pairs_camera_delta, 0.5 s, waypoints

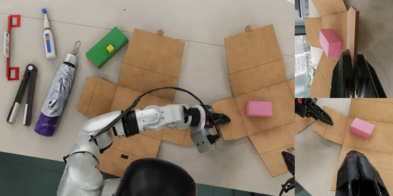R 320 134 784, -36 -58 73, 89 -44 9, 0. L 210 60 901, 88 11 46, -47 33 82, 3. Camera 922, 0 -22 -98

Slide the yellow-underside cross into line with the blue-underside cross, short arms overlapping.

R: position x=+0 y=+0 z=+0 rotation rx=+0.0 ry=+0.0 rz=+0.1 | L: position x=-126 y=-37 z=-2 rotation rx=+0.0 ry=+7.0 rz=+31.4 grip=-3
